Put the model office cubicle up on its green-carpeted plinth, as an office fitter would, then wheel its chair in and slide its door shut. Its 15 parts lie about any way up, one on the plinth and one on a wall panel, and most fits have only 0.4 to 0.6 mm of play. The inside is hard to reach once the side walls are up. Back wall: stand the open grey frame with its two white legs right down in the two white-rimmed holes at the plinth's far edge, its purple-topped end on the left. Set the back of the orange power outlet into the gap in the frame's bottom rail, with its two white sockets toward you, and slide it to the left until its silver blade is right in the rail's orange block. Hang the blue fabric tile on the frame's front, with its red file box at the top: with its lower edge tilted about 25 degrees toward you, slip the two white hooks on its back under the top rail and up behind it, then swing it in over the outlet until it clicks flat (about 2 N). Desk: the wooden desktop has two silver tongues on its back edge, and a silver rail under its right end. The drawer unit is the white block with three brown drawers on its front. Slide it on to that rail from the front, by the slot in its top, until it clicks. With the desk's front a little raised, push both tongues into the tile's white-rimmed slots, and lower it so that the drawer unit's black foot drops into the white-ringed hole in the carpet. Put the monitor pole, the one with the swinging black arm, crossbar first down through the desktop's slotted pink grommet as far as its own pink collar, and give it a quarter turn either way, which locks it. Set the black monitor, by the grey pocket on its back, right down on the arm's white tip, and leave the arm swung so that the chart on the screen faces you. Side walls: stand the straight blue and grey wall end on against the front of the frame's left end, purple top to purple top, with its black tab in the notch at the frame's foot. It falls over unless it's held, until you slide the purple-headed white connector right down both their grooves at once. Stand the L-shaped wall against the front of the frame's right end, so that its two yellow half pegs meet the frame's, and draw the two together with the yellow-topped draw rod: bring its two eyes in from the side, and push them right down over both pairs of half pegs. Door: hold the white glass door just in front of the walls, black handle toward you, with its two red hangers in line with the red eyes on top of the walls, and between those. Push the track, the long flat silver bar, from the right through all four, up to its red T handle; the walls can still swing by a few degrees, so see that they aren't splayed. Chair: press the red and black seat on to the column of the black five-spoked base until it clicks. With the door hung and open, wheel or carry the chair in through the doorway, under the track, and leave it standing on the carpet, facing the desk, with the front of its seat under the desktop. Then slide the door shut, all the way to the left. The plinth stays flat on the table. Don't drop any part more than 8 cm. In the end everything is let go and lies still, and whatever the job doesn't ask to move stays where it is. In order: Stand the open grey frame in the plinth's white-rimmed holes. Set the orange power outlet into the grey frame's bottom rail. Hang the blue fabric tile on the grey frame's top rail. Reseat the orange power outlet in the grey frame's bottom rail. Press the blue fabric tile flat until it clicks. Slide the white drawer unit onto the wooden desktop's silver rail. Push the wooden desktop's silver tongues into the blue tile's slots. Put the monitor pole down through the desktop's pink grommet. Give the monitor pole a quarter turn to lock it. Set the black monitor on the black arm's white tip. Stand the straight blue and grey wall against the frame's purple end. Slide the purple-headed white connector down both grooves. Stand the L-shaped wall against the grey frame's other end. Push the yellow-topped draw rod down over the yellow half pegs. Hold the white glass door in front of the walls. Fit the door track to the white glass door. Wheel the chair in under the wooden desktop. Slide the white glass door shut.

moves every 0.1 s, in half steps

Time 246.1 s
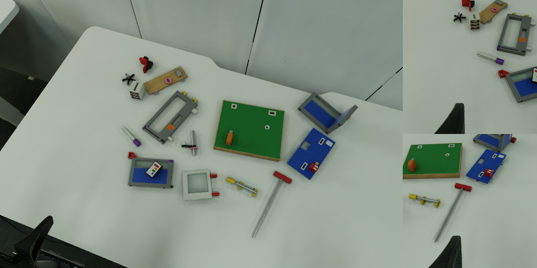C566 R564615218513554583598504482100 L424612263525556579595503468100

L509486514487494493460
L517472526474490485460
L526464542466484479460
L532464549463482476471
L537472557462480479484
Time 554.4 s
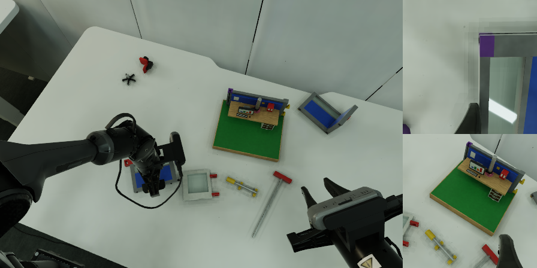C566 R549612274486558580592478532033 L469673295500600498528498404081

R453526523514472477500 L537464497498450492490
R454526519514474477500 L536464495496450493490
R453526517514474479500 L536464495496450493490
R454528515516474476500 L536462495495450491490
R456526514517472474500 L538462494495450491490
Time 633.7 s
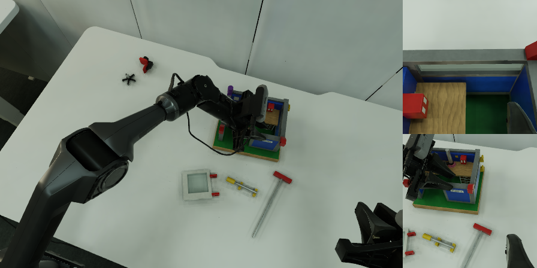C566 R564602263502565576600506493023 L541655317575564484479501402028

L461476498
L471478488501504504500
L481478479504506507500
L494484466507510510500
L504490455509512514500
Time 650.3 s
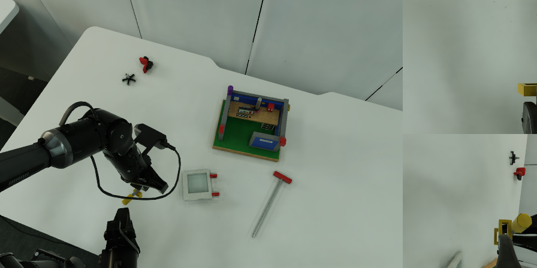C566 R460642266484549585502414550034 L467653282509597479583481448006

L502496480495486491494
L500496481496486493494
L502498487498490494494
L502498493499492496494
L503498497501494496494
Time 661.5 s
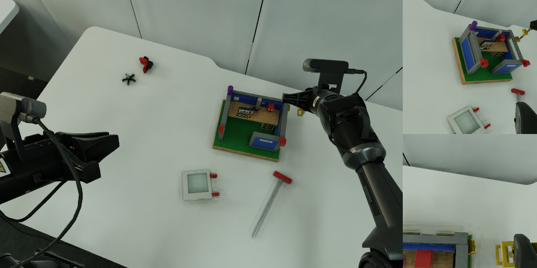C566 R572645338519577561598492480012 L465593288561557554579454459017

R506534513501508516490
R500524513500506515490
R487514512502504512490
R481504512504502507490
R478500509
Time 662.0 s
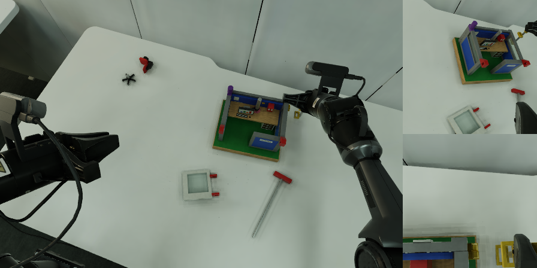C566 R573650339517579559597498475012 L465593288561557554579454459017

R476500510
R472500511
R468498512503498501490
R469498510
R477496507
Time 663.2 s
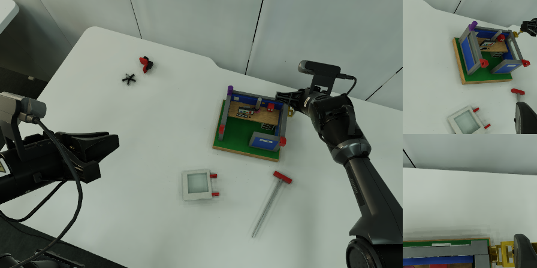C566 R568651341516578560597500474012 L465593288561557554579454459017

R496498501
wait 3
R496500501
R494502502
R492504501503498501490
R490506501
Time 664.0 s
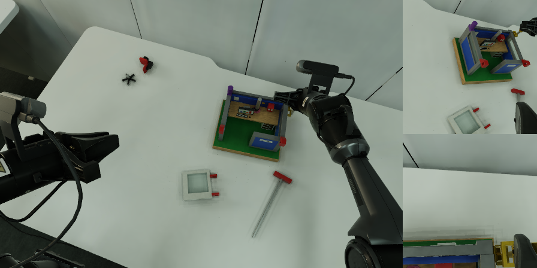C566 R567650341516578560597500475012 L465593288561557554579454459017

R490506501
R488506502
R492510501
R494512500
R498516501
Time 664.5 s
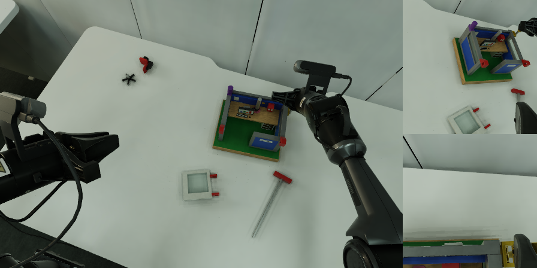C566 R566650341515578561597500476012 L465593288561557554579454459017

R497518499
R499516498
R499514498
R497510499
R497510499
R499510498
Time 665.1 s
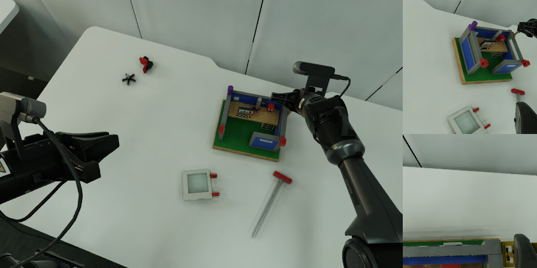C566 R566652341515578561597500476012 L465593288561557554579454459017

R499510498
R499508498
R500504500
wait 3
R498500501
R496500501
R496502501
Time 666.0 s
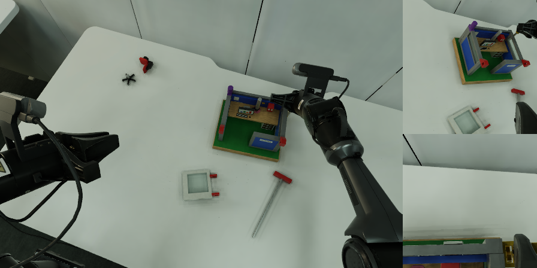C566 R566653341515578561597500476012 L465593288561557554579454459017

R496504501
R496508499
R497514497
R499516496
R501518496
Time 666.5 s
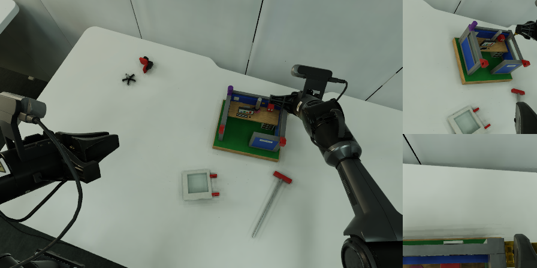C566 R566654341515577562597500476012 L465593288561557554579454459017

R503518497
R503514497
R503512497
R505512496
R503512497
R503510497
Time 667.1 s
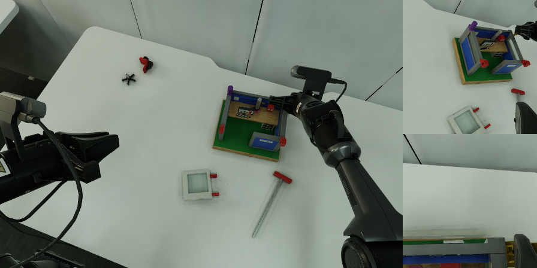C566 R566655341515577562597500476012 L465593288561557554579454459017

R503510497
R503510497
R503508497
R503510495500502500490
R504510492
R504510492
R505510494
R505510494
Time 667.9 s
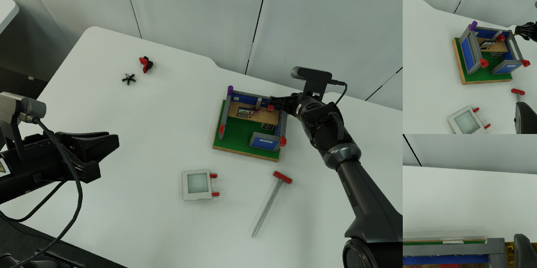C566 R566655341515576564597501476012 L465593288561557554579454459017

R505510494
R505510494
R505510494
R503510495
R501508496
R500508494
R503508495
R503508495
R502512493
R502516493500500500490
R502516493
R502514493
R500514494
R502514493
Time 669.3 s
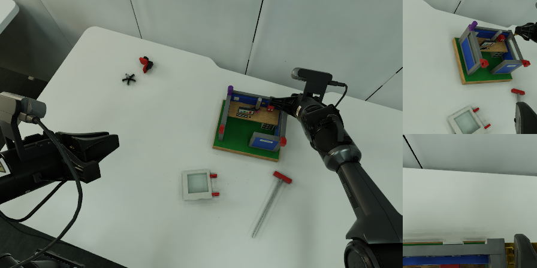C566 R566655341515574565597502476012 L465593288561557554579454459017

R502514493
R502514493
R500514494
R502514493
R500518494497500499490
R499522492499500498490
R499520492
R499520492
R502520493
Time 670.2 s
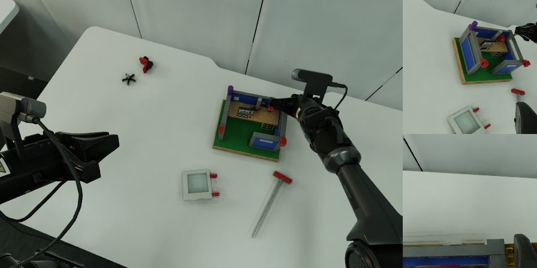C566 R566655342515573567597502476012 L465593288561557554579454459017

R502520493
R501520491
R499520492
R501520491
R501520491
R499520492497500499490
R498520492499500498490
R500520494
R500520494
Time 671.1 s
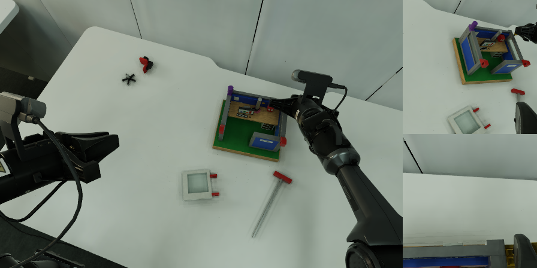C566 R566655342516571568597502476012 L465593288561557554579454459017

R500520494
R500520494
R500520494
R499520492
R500520494
R500520494
R502520493497500499490
R502522493500500500490
R502522493
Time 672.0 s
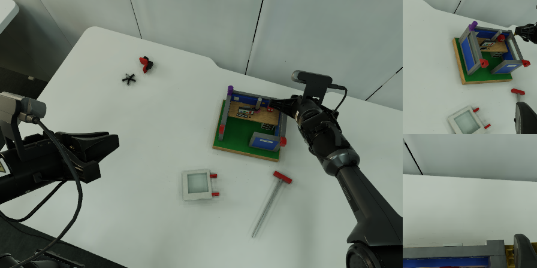C566 R566654342516570569597502476012 L465593288561557554579454459017

R500522494
R500522494
R500522494
R500522494
R498522492
R498522492
R498522494
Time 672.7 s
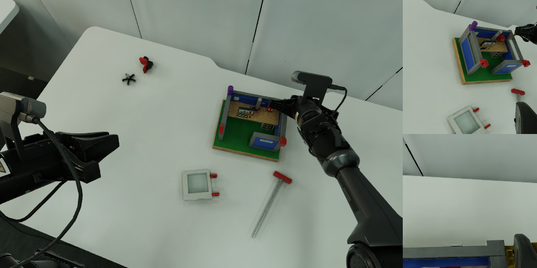C566 R566654342516570570597502476012 L465593288561557554579454459017

R499504498500500500514
R501484504504500501511
R498480494503500501508
R492452494508498499500
R489430487511498501500
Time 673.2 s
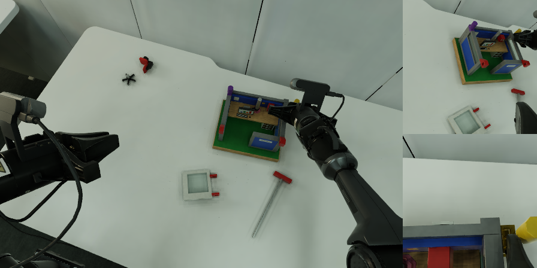C566 R566659337516573566597501475023 L465593288561557554579454459017

R487418479513498500500
R491422492513498500500
R490430507515496501500
R488442516515496500500
R486448517513494500500
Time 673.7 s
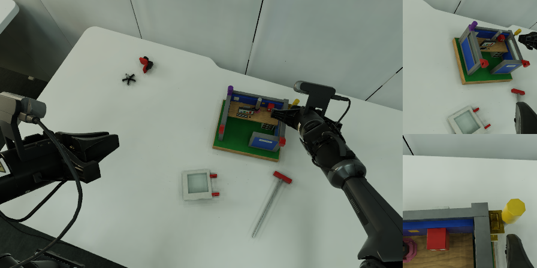C566 R567655333517574565596501474023 L465593288561557554579454459017

R487448519513496502500
R487446519513496502500
R488452516513496500500
R490462516511496501500
R493478511506498500500
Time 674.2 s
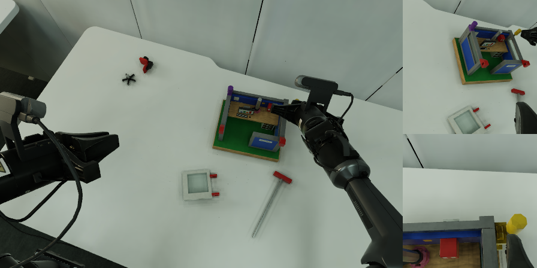C566 R565650335516571569597503475023 L465593288561557554579454459017

R496490508
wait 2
R501504497
R501504497
R501504497
R501504497
R501504497
R501504497
R501504497
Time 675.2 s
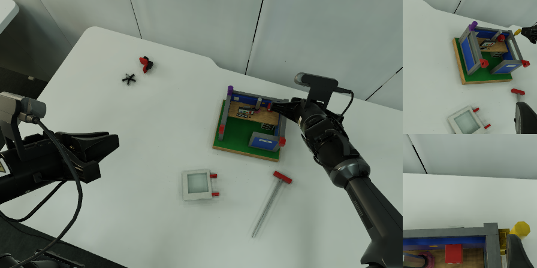C566 R565648336516570570597503476023 L465593288561557554579454459017

R501504497
R501504497
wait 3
R471504495497496503540
R440506490493494504540
R420506486491494505540
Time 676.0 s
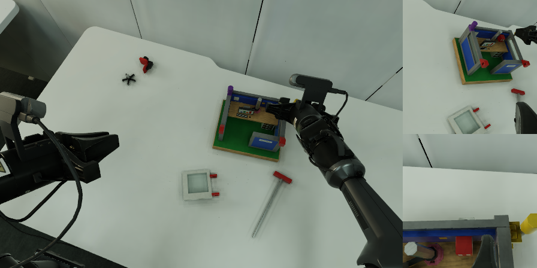C566 R560650335514572568597503477064 L465593288561557554579454459017

R410504482489492506540
R412500482489492506529
R417496482490494507511
R417496478490492507500
R417496476489492506500
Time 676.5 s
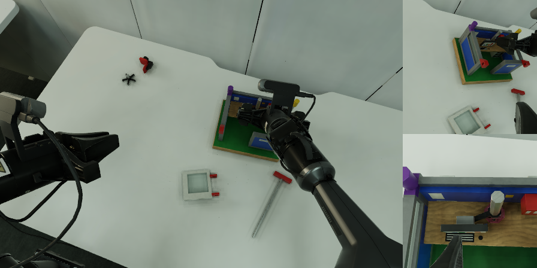C566 R542651329508578562598504482098 L465593288561557554579454459017

R419496475489492506500
R418494473490490507500
R417496470490490507500
R419496469489490506500
R420494465489490506500
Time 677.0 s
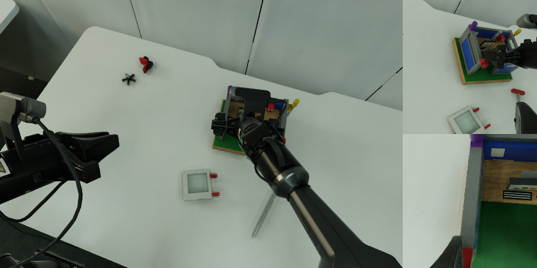C566 R525652322502583556599506488098 L465593288561557554579454459017

R419494463489488506500
R423496462489488506500
R426502458487488506500
R429510453485490505500
R435514453484490503500
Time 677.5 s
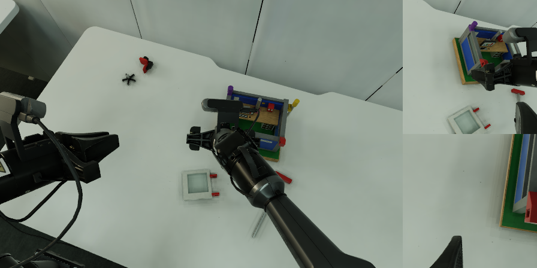C566 R510653313496588547600507495098 L465593288561557554579454459017

R446530450481490500500
R458546448479490498500
R466558446478492497500
R471564440475492495500
R473566435475492493500
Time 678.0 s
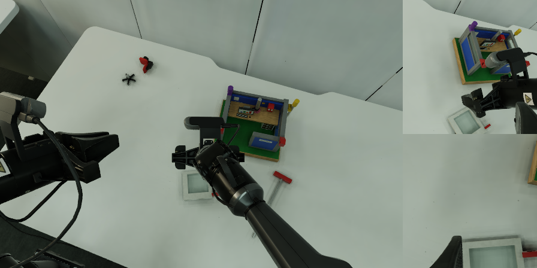C566 R502661302495594534600505500098 L465593288561557554579454459017

R476562438475492493500
R484546455482494495500
R487538460484496497500
R490534463486496496500
R490532463486496496500
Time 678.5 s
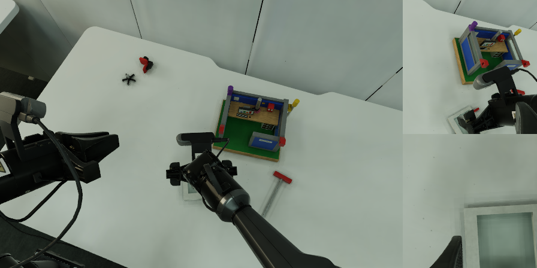C566 R499668293498597524600502503098 L465593288561557554579454459017

R491530465489496497500
R493526471489496497500
R495522477491496499500
R493520479491498499500
R493520479491498499500
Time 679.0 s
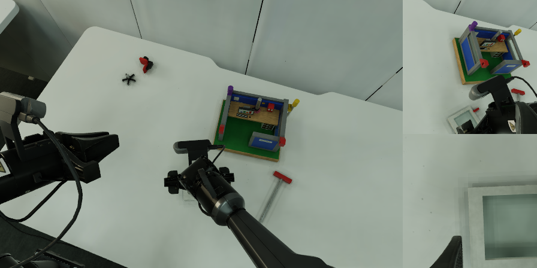C566 R498672289499598519600500505098 L465593288561557554579454459017

R493520479491498499500
R496518480491498499500
R498514486494498500500
R498512488
R499510492
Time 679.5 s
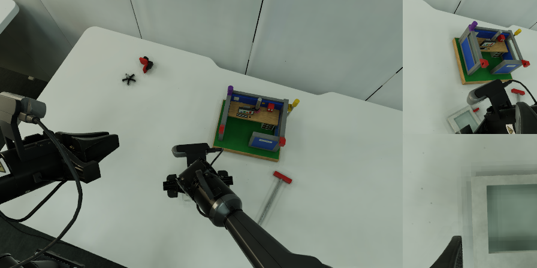C566 R498673287499599516600500506098 L465593288561557554579454459017

R498508492
R498508494
R498508494
R498506494
R499506496
hold
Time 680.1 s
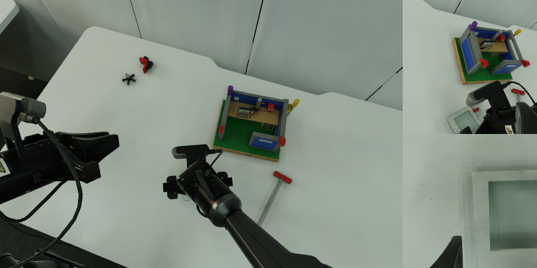C566 R498674286499599515600500506098 L465593288561557554579454459017

hold
hold
hold
R497508503
R495516506
R496522508
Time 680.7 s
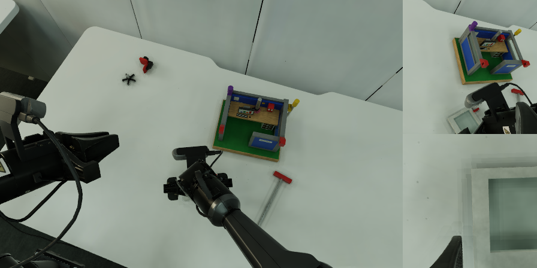C566 R498676285500599514600499507098 L465593288561557554579454459017

R495518510
R494512514
R495510516505500503500
R497510516505500503500
R497510516505500503500
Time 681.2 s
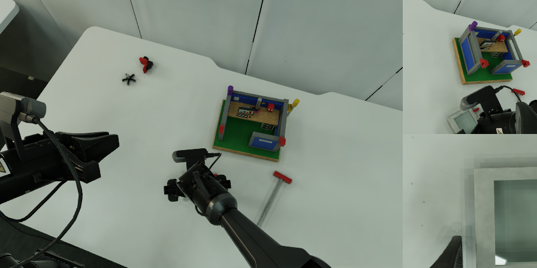C566 R497681285500599513600499507098 L465593288561557554579454459017

R497508516
R499502515
R500498515
R500494515
R500492515
R500492515
R500492515
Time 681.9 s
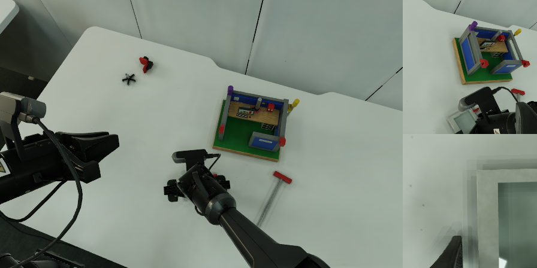C566 R497682286500599513600499507098 L465593288561557554579454459017

R500492515
R501494510
R502496508
R501498504
hold
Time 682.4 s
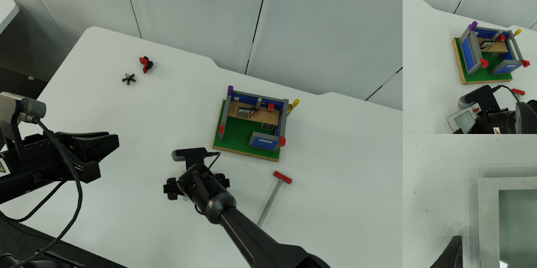C566 R497681287499599515600500508098 L465593288561557554579454459017

hold
hold
R500500500500502500460
R500500500500502500460
R500500500500500500460
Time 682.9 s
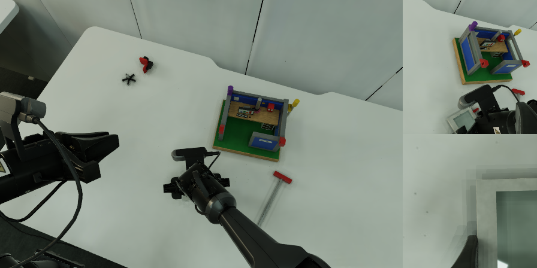C566 R497681287499599515600500508077 L465593288561557554579454459017

R502500499500500500460
R500500500500500500460
R500500500500500500460
hold
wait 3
R501484497 L500500500500500500511
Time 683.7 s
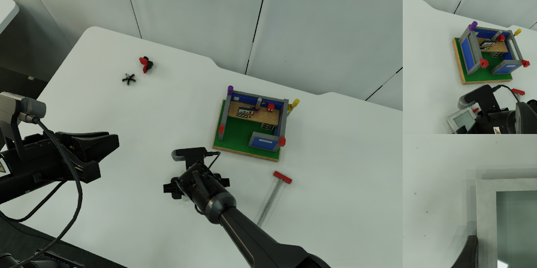C566 R497681287499599515600500508077 L465593288561557554579454459019

R501470497499502503490 L500500500500500500511
R503458495497504505490 L500500500500500500506
R502450493496508508490
R503448489493514513490
R501450485493518517490
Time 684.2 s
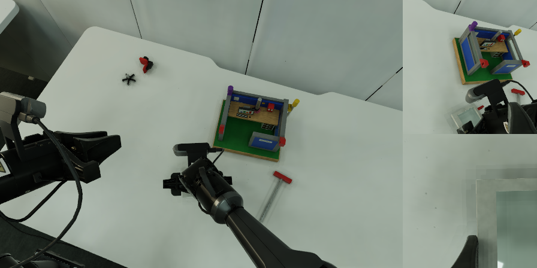C566 R497673287495599515600505503077 L465593288561557554579454459027

R502442480489526525490
R500434475486530530490
R500428473486534534490
R499424471486534534490
R497424471486534536490
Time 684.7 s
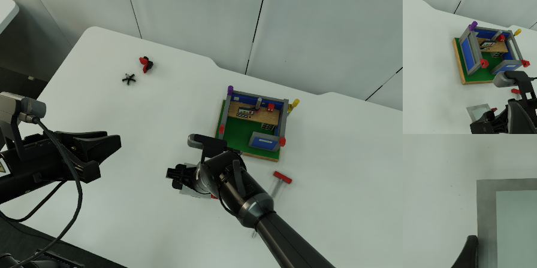C566 R496659285477597512595525481077 L465593288561557554579454459027

R497422471484534536490
R497420471485532538490 L509494516509492489500
R497418470485532538490 L517488533519486479500
R497414470487530538490 L525482534524484469500
R495414470487530540490 L528480529525488467500
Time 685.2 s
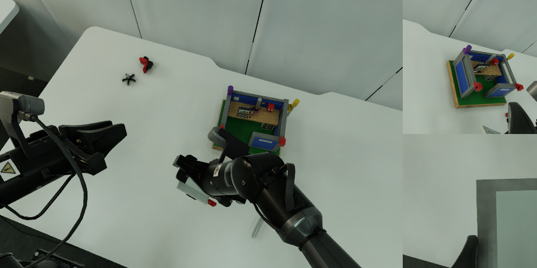C566 R496641281457589514579545458077 L467591292563544564576450459027

R495412472487528540490 L532474515526494464500
R495410472486528542490 L533470506526498462500
R497438478488518529490 L523480501517500474500
R497438476491518530490 L525480492515504474500
R498432473489518533490 L531480486514508472500
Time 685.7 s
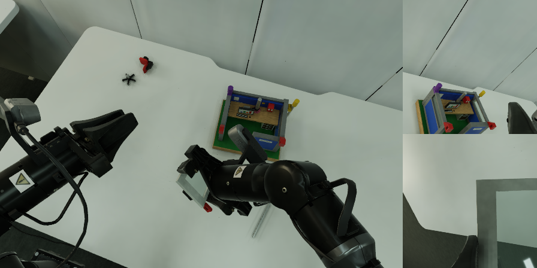C566 R496626278440578519559558444077 L473584293570518569564441450027

R497444478492516528490 L527488487510506478500
R500434479493516530490 L532486481509512476500
R501426477492518534490 L538486475511516475500
R500440479493514530490 L535492476509516481500
R501434477493514532490 L537494470507520481500
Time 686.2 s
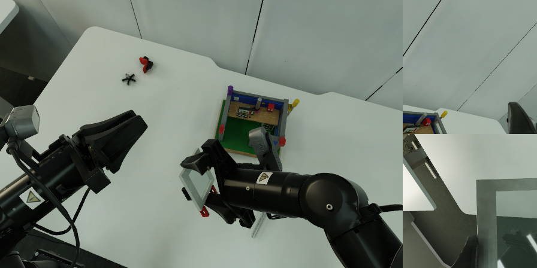C566 R496612276429566525539567436077 L478578289577498564548436440027

R502426474492516534490 L540494462504522480500
R503438476493512530490 L535500466503520482500
R503432476493512532490 L535500459503522482500
R506426473493514536490 L535500453500526481500
R504436473493512532490 L533504458500524485500
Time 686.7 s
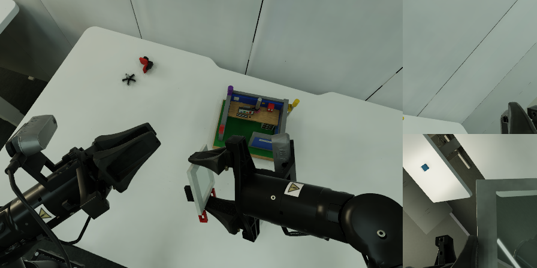C566 R498598273420551533517571432077 L485575281584483551528433431027

R506430473494510533490 L531504452500526485500
R507424470495512537490 L531506446500530485500
R506434473496510533490 L527508452498526488500
R508434472496508533490 L522510451497528490500
R509438474497508530490 L520512452496526493500
